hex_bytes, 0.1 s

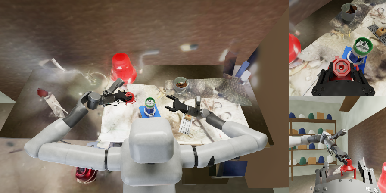R 135 818 457, -90 -42 14, 16 0 99, 68. L -112 867 537, 65 58 50, 62 -2 -78, 36. Camera 1135, -1 86 52, 100 1 0

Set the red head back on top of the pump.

8008008008008008000F589987386683781B805FFF
